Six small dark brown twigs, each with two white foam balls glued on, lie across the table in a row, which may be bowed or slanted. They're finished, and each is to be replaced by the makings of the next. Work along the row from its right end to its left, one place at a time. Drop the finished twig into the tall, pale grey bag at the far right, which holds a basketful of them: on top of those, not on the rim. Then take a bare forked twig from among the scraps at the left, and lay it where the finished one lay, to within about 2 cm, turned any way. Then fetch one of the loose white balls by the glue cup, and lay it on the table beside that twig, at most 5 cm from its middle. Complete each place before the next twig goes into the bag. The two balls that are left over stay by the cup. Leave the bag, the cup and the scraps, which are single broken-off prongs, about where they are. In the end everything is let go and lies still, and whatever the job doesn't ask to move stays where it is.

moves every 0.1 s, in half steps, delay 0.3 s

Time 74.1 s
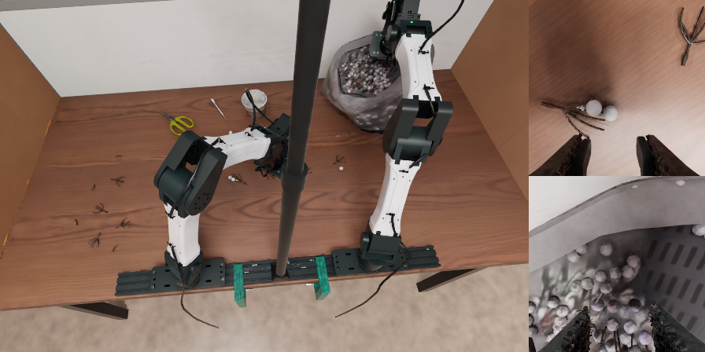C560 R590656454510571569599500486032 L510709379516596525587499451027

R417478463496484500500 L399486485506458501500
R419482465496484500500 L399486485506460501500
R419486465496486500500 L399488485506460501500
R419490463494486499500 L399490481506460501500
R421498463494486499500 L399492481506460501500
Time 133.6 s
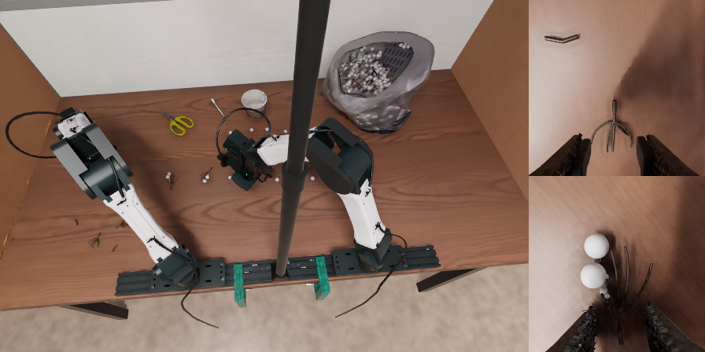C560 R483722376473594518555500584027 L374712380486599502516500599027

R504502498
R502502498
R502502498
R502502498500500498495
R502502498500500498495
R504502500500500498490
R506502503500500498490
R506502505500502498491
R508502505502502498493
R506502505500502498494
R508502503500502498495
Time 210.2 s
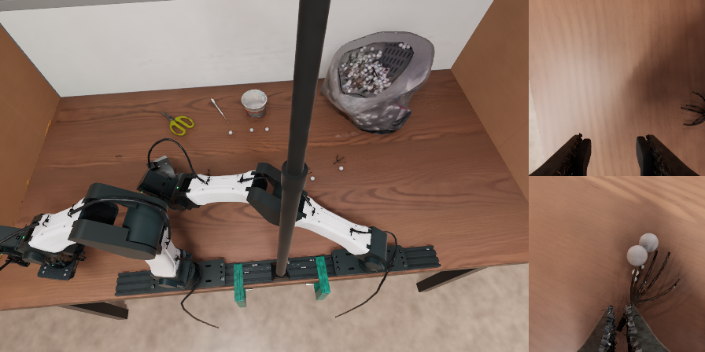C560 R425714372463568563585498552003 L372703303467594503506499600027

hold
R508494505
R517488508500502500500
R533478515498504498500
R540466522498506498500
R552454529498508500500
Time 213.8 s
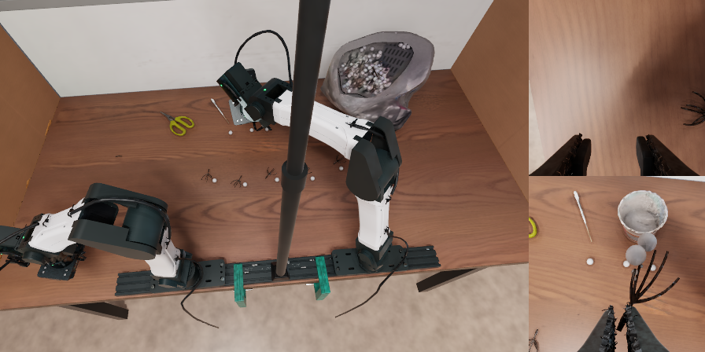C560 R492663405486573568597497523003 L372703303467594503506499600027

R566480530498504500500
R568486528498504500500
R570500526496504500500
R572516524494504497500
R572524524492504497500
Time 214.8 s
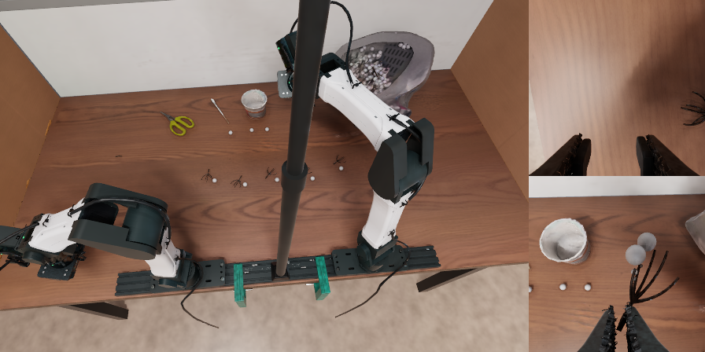C560 R524656419495573568600498509003 L372703303467594503506499600027

R570522524492502499500 L502512528500456500500
R568522526492502499500 L502514524498446500500
R566522526494502499500 L500514520496442500500
R564524528494502499500 L498512518496438502500
R566528530494502501500 L496506518496438504500
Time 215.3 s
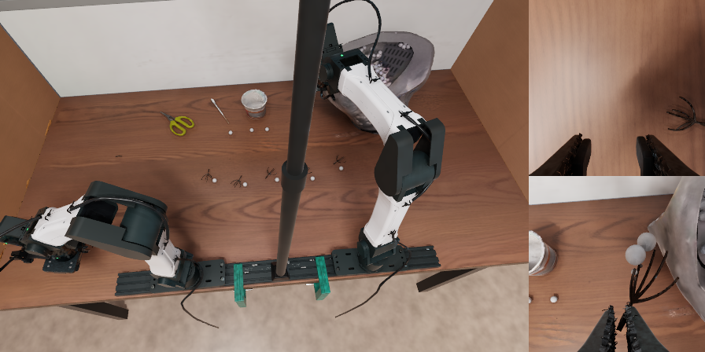C560 R541657425500574568600498503003 L372705308468595500495498600027

R565532532492502501500 L496504518496436504500
R565534534490504501500 L496504518495436506500
R563536538490504501500 L494506520495438506500
R563534542492502501500 L496506520495438506500
R565532540492502501500 L496506520495438506500
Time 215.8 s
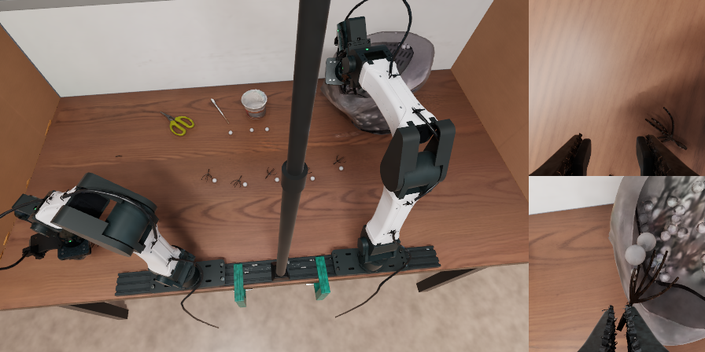C560 R558657430504574568600498496003 L373708315472595489462500593027

R567532542492502501500 L496506522495438508500
R565532542492504501500 L496504522495438508500
R565534542492504501500 L496506524495440508500
R565534540492504503500 L496506524495440508500
R563534540492502503500 L496506522495444508500
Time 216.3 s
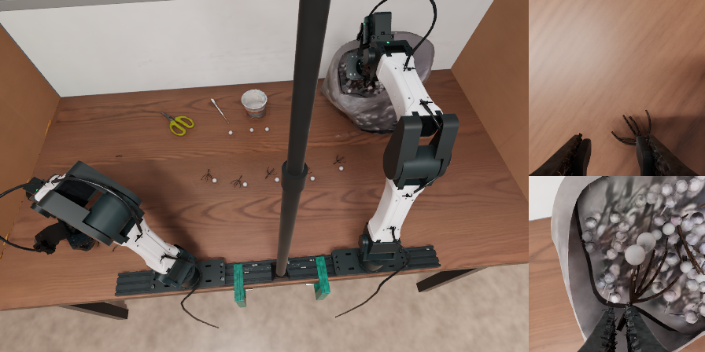C560 R574659436508575566600498490003 L373711321478595479433501574027

R555534535492502503500 L498506520495450508500
R541534532492500503500 L497504516495458508500
R520532524492498503500 L497502508495470508500
R516530521494498503500 L498502504495476506500
R516530521494498503500 L500502504494480503500
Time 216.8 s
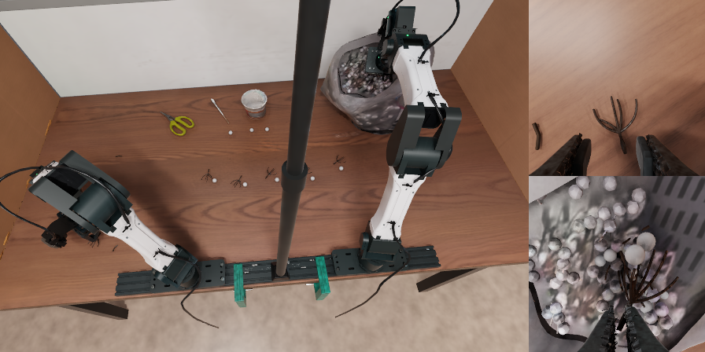C560 R589660442511575565599499485003 L373712327486595472412501548027

R520532520492500503500 L499502506494482503500
R518536520492500503500 L501502506494484503500
R514536519492500503500 L500502502494486501500
R512534519494500503500 L500502502494488501500
R515532517494500503500 L500502502496490502500
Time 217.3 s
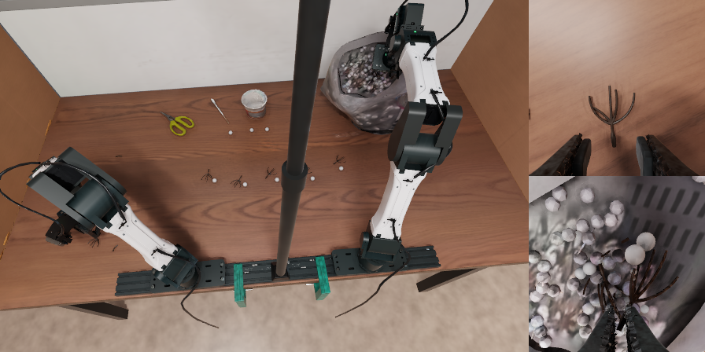C560 R594660444512576564599499484003 L373713329489595470406500534027

R515532517494500503500 L502502504496490502500
R509532515494500503500 L502502502496494500500
R503534514492498503500 L502502500496496500500
R499534512492498503500
R499534512494498503500
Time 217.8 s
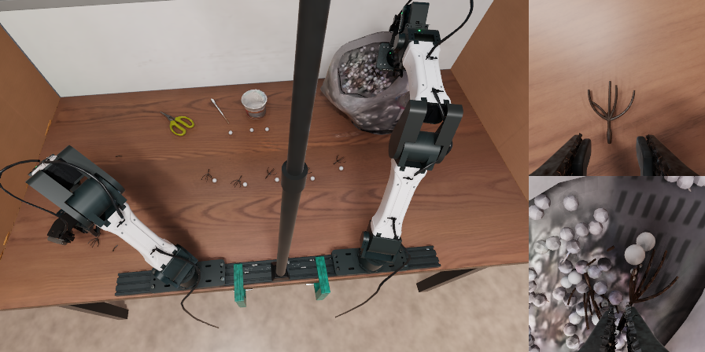C560 R597661445512576564598499482003 L373713330490595469404499527027

R497534512494498503500
R497534510492498503500
R499530510494498503500
R499518506
hold
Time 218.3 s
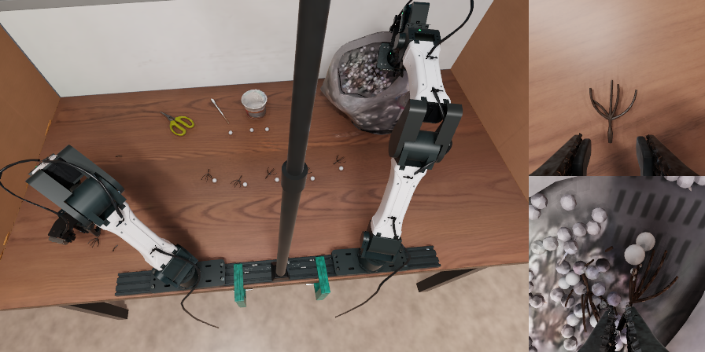C560 R597662446512577563598499483003 L373714330491595469403499525027

R500496502
hold
hold
hold
R500500500500500498530 L506514503498494500500
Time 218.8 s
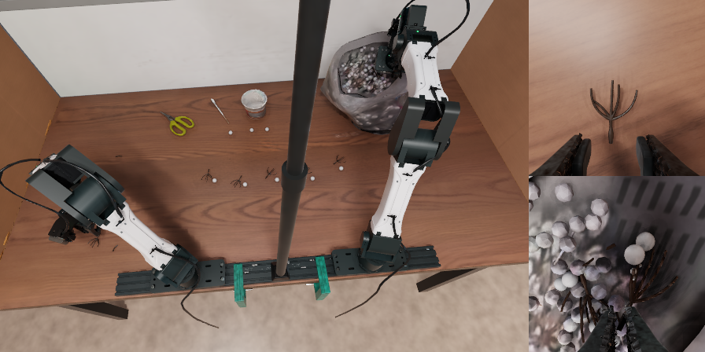C560 R597665447510578561599500483003 L373714330491594468403499526027

R500498500500500498530 L510530505500488500500
R500496500500500500517 L510544503500488500500
R502492500 L506552501500490500500
R500492500 L512542495
R500488502 L517528491
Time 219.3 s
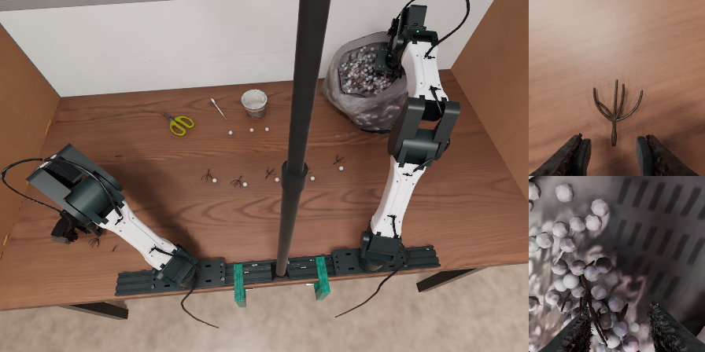C560 R597665447510578562599500484032 L374716330492594466403500523027

R500482502 L515514493
R500486504 L512510495
R496484502 L512510495
R492488499 L510510495
R490488499 L508508495
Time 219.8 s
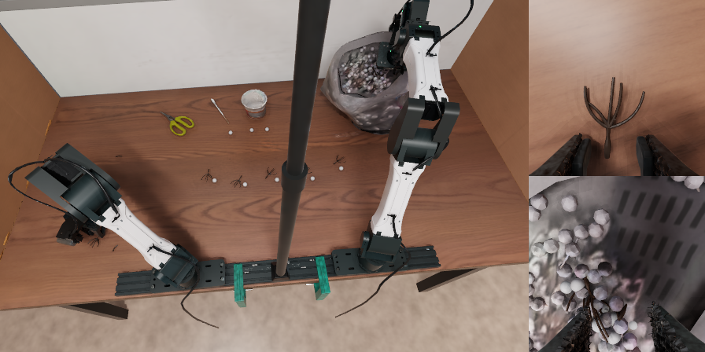C560 R597661447510578562599500484032 L373721331492594466402499520027

R488488501 L506504499
R486490499 L504502498
R486492499 L506502499
R486492501 L506502499
R488496501 L506502499
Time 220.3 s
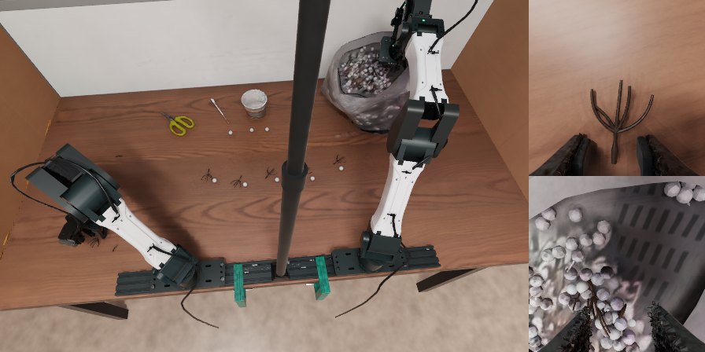C560 R597657447510578562599500484032 L374721330493594466402500520027

R488502503 L506502499
R488508501 L504502498
R488508501 L504504498
R486508501 L502502500
R486508501 L504502500
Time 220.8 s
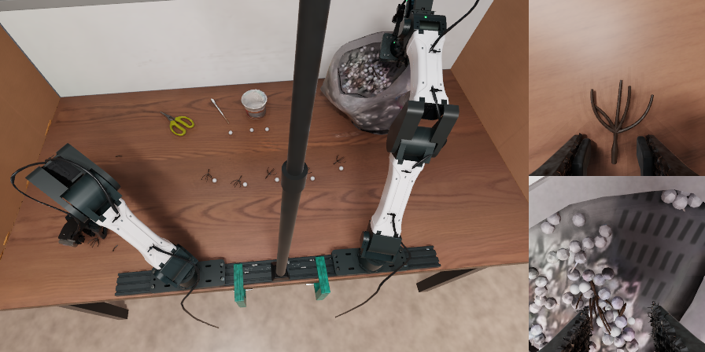C560 R597655447510577562599500484032 L374721330492594466402499520027

R488508501 L502502500
R494508499 L502502500
R500506498 L502504500
R502506498 L502504500
R500504498 L502502500
R500504498
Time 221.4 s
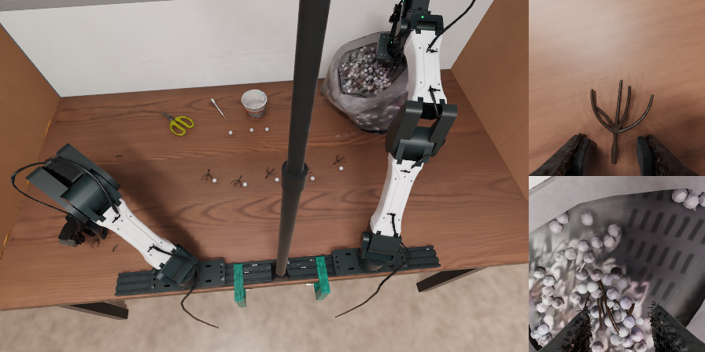C560 R595655447510578562599500484032 L374721330492594466402499520027

R500504500
hold
hold
hold
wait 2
L502502500500500500495
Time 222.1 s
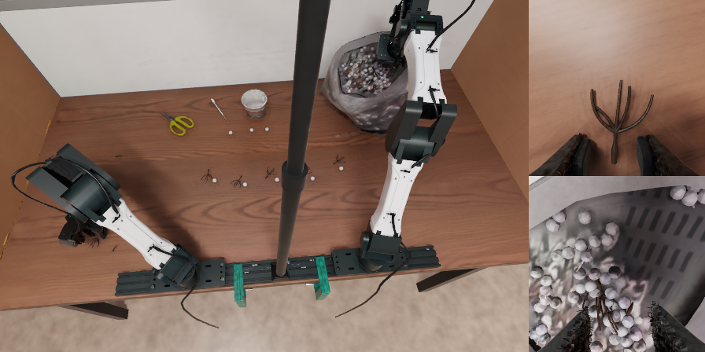C560 R595656447510578562599500483032 L374721330492594466402499520027

L502502500500500500495
L500502500500500500490
L498502500500500500490
L498502500502500502490
L498502502502500502493
L500502502500502500494
L498502502500500500495
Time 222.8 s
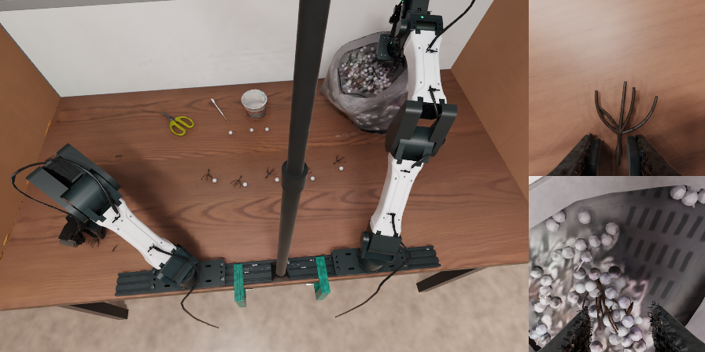C560 R595656447510578562599500483032 L375721330493594465402500520014

L496502502
L494502501
L496502504
L496502504
L494498503
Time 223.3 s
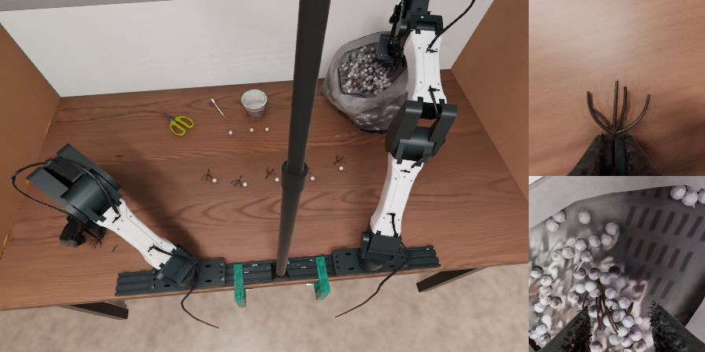C560 R595656447510578562599500483032 L375721330494594465402501520002

L494492501
L494482503
L491470507
L499450514
L502432520503500506500
L494438522505502510500
L482444525507502515500
L476448518507500517500
L477452516507500515500
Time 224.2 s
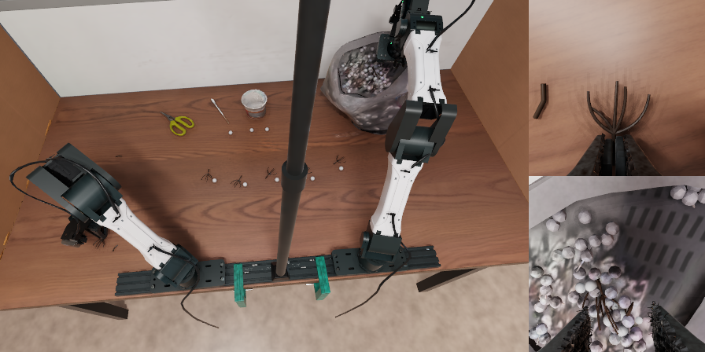C560 R595656447510578562599500483032 L379720329499593464402507520002

L479452516507502515500
L479452514507502515500
L479460512505502512500
L487476507501500508500
L494492499
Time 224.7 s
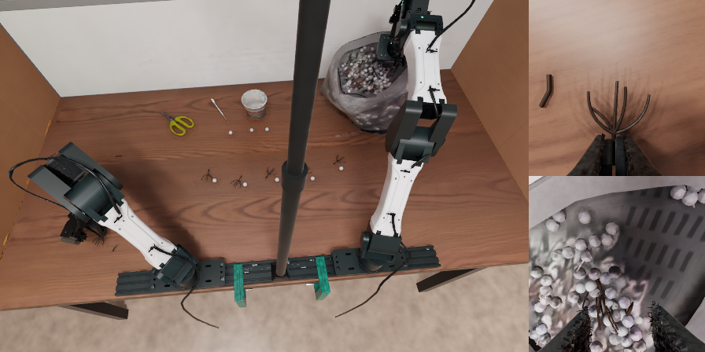C560 R595656447510578562599500483032 L378717331497594465402505520002

L498498496
L498498496
L498498496
hold
hold
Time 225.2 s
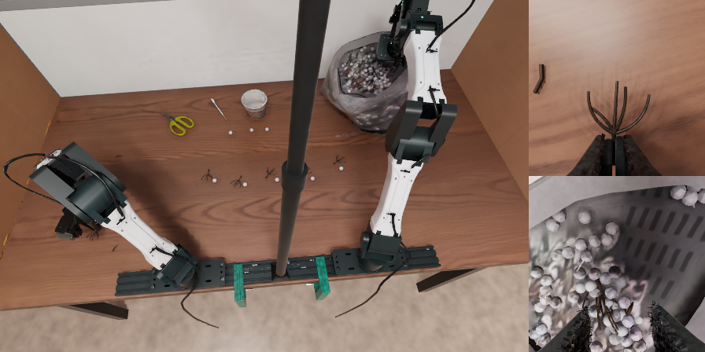C560 R595656447510578562599500483032 L376713333493594467402500520002

hold
hold
hold
R488500499 L507498509500516500500
R474500498 L517494516500532500500
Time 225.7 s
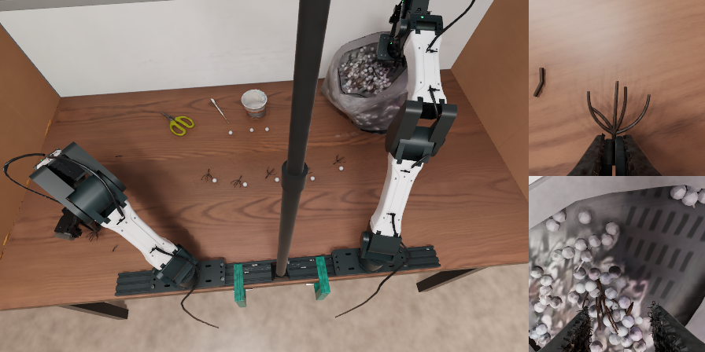C560 R595656447510578562599500483032 L376713332493594466402500520002

R456500496500496500500 L524492520500546500500
R446496495 L531496517498552496500
R434484494504496500500 L533502515497556494500
R428474492506496499500 L533504515495558494500
R423466489508496499500 L535504515494558495500
R423460487510498501500 L535504515494558495500
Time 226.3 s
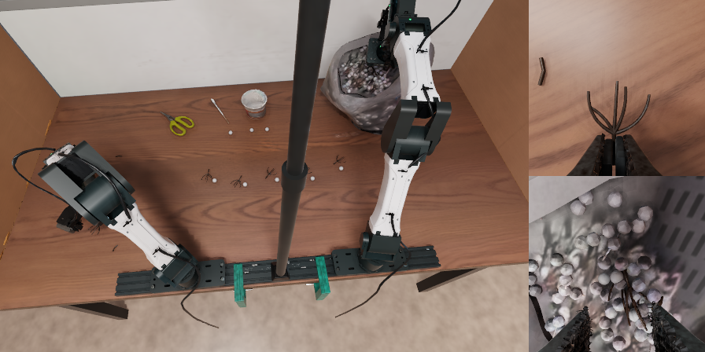C560 R587660447507580559599500488032 L379710337484594470408497539002

R425454487510498501500 L533506515494558495500
R427454488512498501500 L533508515492558495500
R427458486512498501500 L533510513492560495500
R427464486510498501500 L533510513492560495500
R429470484510498501500 L533510513492558495500
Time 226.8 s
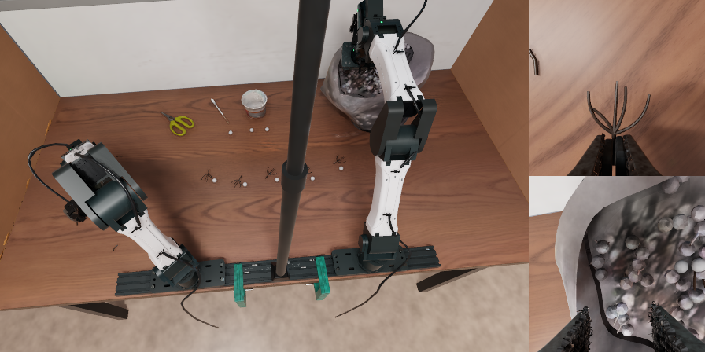C560 R569662447503582558600499495032 L385708342475594478427497569002

R429474486510500501500 L535510515492558495500
R431482484508500501500 L535514517492558495500
R433486484510500503500 L535514517494560495500
R435496484508498503500 L537516517495560494500
R437500481508498503500 L539516517493560493500
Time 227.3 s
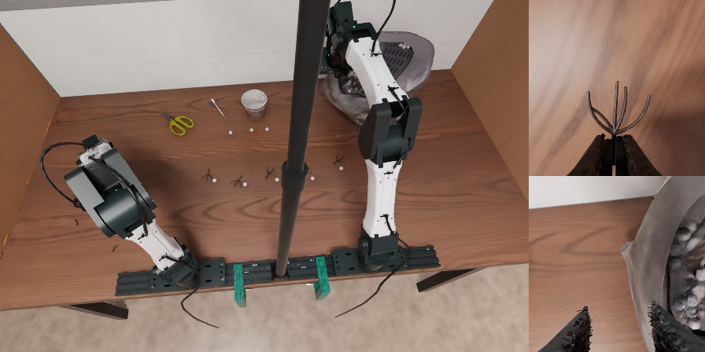C560 R551664445500582558600499502032 L391707347467594487456497590002

R437498482508498503500 L540518520495560492500
R439500481508498503500 L542518522495560492500
R439500483508498503500 L542518522495560492500
R439506483508498503500 L542518524495562494500
R439510485508498503500 L542520522495562494500
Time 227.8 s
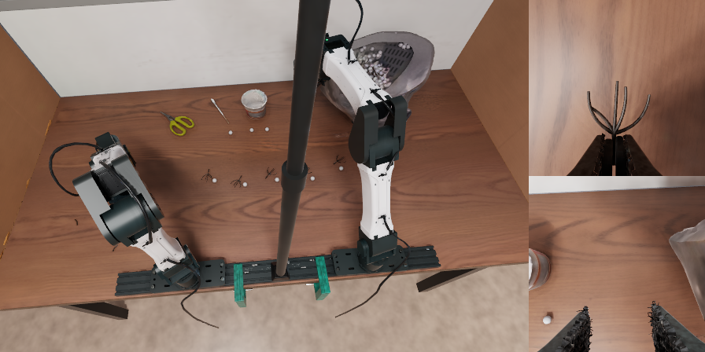C560 R534671442497582557600499508032 L396707352463593497489498599002

R439516485506498503500 L542520520495562492500
R439520487504498500500 L542518520495562492500
R439528489502498500500 L544518522497562492500
R437542490500498500500 L546518524497562494500
R437548490500498500500 L546520524497562494500
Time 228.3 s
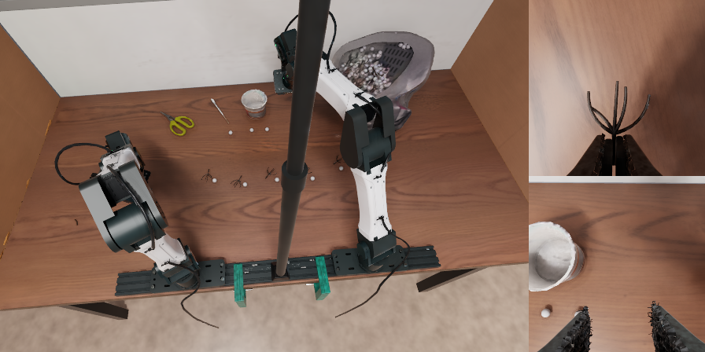C560 R519676438492580559599499514032 L401707357465593509524500597002

R437546490500498500500 L544520522497562494500
R437544490500498500500 L544518522495562494500
R436542492502498500500 L546518522497564494500
R434534496504498502500 L546516524497564494500
R432526498506498503500 L546518524497564492500
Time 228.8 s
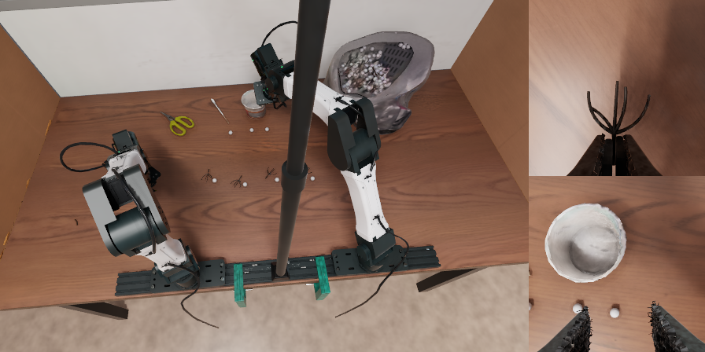C560 R503685435489581558598499521032 L407707362470593519556501583002

R428518500506498505500 L548520524497564492500
R426516502508498505500 L546522526499564494500
R426516502508498505500 L546526528499564494500
R428520502506498505500 L548540526497554492500
R427522504506498505500 L550554524495544492500
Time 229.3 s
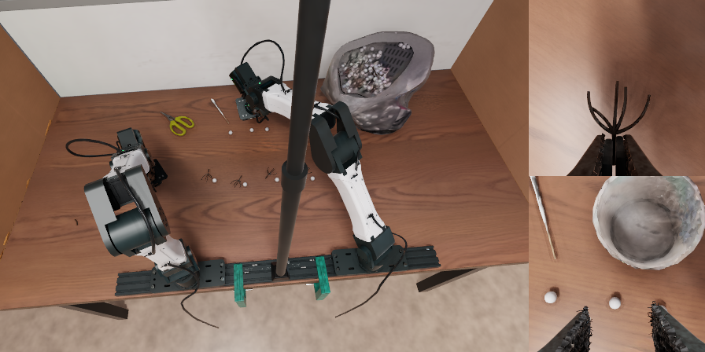C560 R489697431487583555596498527032 L413707367478594527581503558002

R436530502506498505500 L548564520495530492500
R444538501506498503500 L543568512495520490500
R459544505 L536568499493512489500
R473540510506504505500 L531560495493508489500
R485532513506506505500 L529550492493506489500
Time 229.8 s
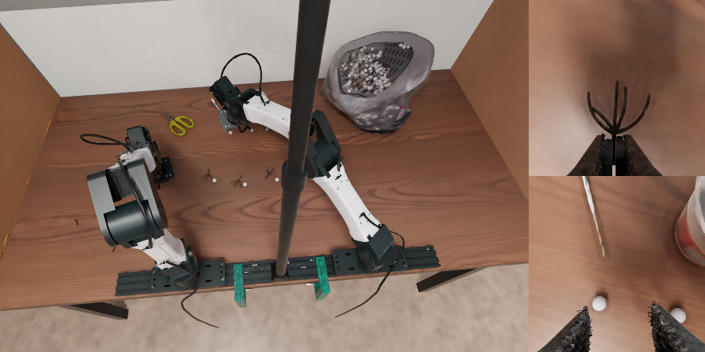C560 R474706428483583554595498532033 L418711374484593534593503535002

R493514513506506505500 L523542490493504491500
R497516510504504502500 L521538488493504491500
R499518508 L517536487493502491500
R501526506 L517536487493502491500
R506532503 L517534487495502492500
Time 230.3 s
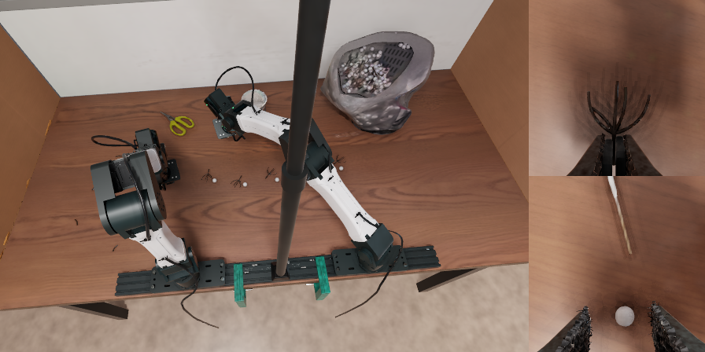C560 R469715428482582555594499533032 L421716376486593533595503532002

R506532501 L517532487495502492500
R506528501 L517534485495502492500
R506526503 L517534487495502492500
R506526503 L515528487495502492500
R506522503 L510514495497502494500
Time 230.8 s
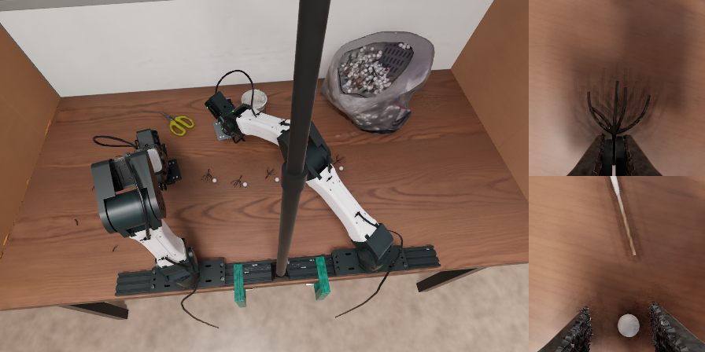C560 R468718429481581555594499533032 L421717376486593533595503532002

R506516501 L508508499
R506510503 L506508499
R504508502 L506506501
R504508502 L504504500
R504508502
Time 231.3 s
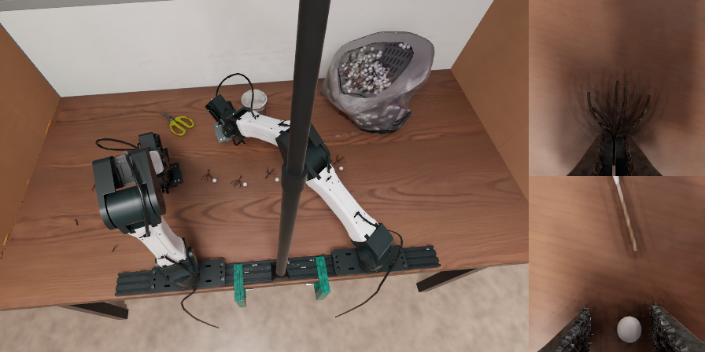C560 R468721428481581555594499533033 L423720375488594531595501532001

R506508503
R504506500
R504502500
hold
hold
